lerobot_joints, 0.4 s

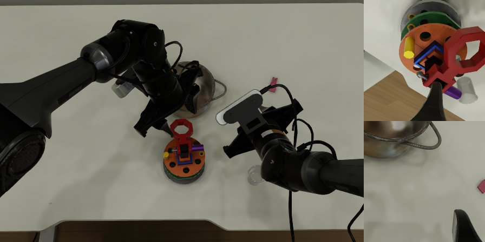R joints 42 102 -32 59 -28 -62, 317 -140 132, 69 8 -71, 48 -79 38, 32. L joints -34 120 -90 -21 65 -77, 296 10 160, -22 -30 -93, 77 -64 2, 58. Camera 6 -3 885, 37 1 -93, 3 -100 0
{"right_j1.pos": 41.6, "right_j2.pos": 102.2, "right_j3.pos": -32.2, "right_j4.pos": 59.1, "right_j5.pos": -28.4, "right_j6.pos": -62.5, "right_grip.pos": 32, "left_j1.pos": -34.3, "left_j2.pos": 120.1, "left_j3.pos": -90.2, "left_j4.pos": -21.1, "left_j5.pos": 65.4, "left_j6.pos": -76.7, "left_grip.pos": 58}

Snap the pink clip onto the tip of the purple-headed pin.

{"right_j1.pos": 29.7, "right_j2.pos": 117.1, "right_j3.pos": -47.8, "right_j4.pos": 74.3, "right_j5.pos": -25.2, "right_j6.pos": -46.7, "right_grip.pos": 32, "left_j1.pos": -41.0, "left_j2.pos": 106.9, "left_j3.pos": -74.5, "left_j4.pos": -10.7, "left_j5.pos": 53.5, "left_j6.pos": -57.9, "left_grip.pos": 59}
